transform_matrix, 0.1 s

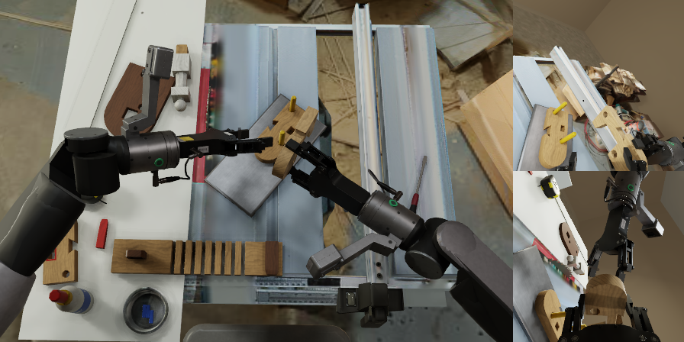R 455 -22 153, 59 80 -7, 25 -9 97, 55. L 490 42 153, 30 -86 -41, -51 -51 69, 69. Camera 172 32 909, 33 0 -95, 1 -100 0
right matrix: -0.768 0.245 0.592 0.455 0.589 -0.092 0.803 -0.022 0.251 0.965 -0.074 0.153; gripper: 0.055
left matrix: 0.804 -0.514 0.299 0.490 -0.003 -0.506 -0.862 0.042 0.594 0.693 -0.408 0.153; gripper: 0.069

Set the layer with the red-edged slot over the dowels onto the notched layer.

right matrix: -0.761 0.300 0.576 0.463 0.615 0.051 0.786 -0.019 0.206 0.953 -0.224 0.153; gripper: 0.015
left matrix: 0.741 -0.624 0.248 0.491 -0.131 -0.496 -0.858 0.054 0.659 0.604 -0.449 0.151; gripper: 0.070
